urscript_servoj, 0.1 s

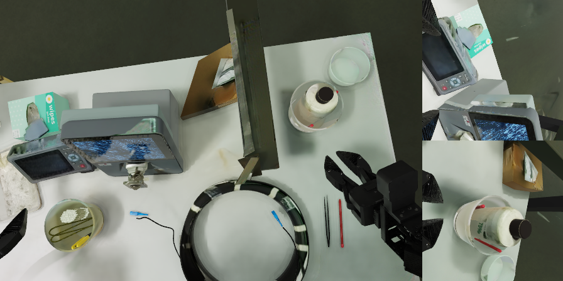R joints 98 -90 -58 -142 -78 11 -33, 348 -222 132, 64 27 -72, 39 -92 1, 19. L joints 33 7 61 -139 1 44 -76, 263 454 209, 76 -29 -59, -36 -93 0, 92. Camera 284 -1 840, 14 7 -99, 0 -100 -7
servoj([1.7172, -1.5646, -1.0159, -2.4783, -1.3549, 0.1999, -0.5791]) # right
rq_move(201) # right
servoj([0.5749, 0.1244, 1.0688, -2.4245, 0.0142, 0.7757, -1.3325]) # left
rq_move(0) # left

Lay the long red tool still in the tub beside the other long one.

servoj([1.8357, -1.6552, -0.9025, -2.3229, -1.0268, -0.1480, -0.5465]) # right
rq_move(200) # right
